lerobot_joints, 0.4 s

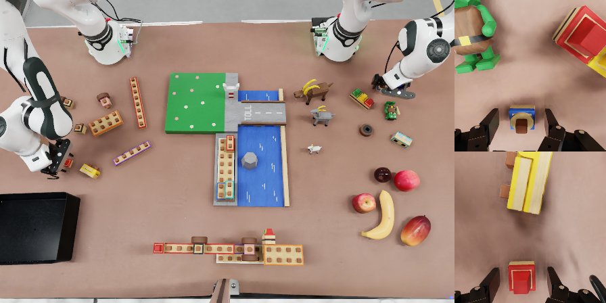R joints 12 27 -21 -127 19 151 -99, 533 -630 12, 0 0 -100, 97 -25 0, 61. L joints -12 -4 48 -170 35 154 17, 203 691 15, -25 7 -97, -25 -97 -1, 60. Camera 855 34 1047, -33 -1 -94, 0 100 -2
{"right_j1.pos": 11.7, "right_j2.pos": 27.0, "right_j3.pos": -21.4, "right_j4.pos": -126.9, "right_j5.pos": 19.4, "right_j6.pos": 151.0, "right_j7.pos": -99.3, "right_grip.pos": 69, "left_j1.pos": -12.1, "left_j2.pos": -4.1, "left_j3.pos": 47.9, "left_j4.pos": -169.8, "left_j5.pos": 34.9, "left_j6.pos": 153.5, "left_j7.pos": 17.1, "left_grip.pos": 67}

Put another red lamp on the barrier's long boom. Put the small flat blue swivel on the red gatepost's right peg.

{"right_j1.pos": 11.8, "right_j2.pos": 26.6, "right_j3.pos": -21.6, "right_j4.pos": -127.2, "right_j5.pos": 19.2, "right_j6.pos": 150.9, "right_j7.pos": -99.6, "right_grip.pos": 3, "left_j1.pos": -12.1, "left_j2.pos": -4.1, "left_j3.pos": 47.9, "left_j4.pos": -169.8, "left_j5.pos": 34.3, "left_j6.pos": 153.5, "left_j7.pos": 17.7, "left_grip.pos": 3}
